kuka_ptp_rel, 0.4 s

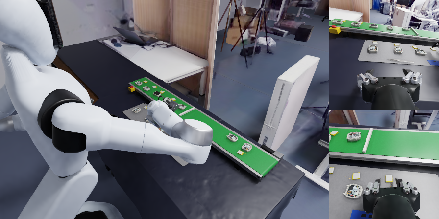R joints 13 55 -71 101 121 -9 57, 556 -67 32, 57 7 -82, 10 -99 -1, 47. L joints 105 -71 -36 -128 -30 25 -5, 369 237 34, 84 -15 -52, -6 -98 17, 90. Camera -115 -723 854, 53 62 -58, 76 -65 1

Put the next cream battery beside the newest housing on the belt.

R: PTP_REL {A1 -0.66, A2 0.90, A3 -0.52, A4 -2.89, A5 -1.16, A6 -0.68, A7 -2.47}
R: GRIP(32.9)
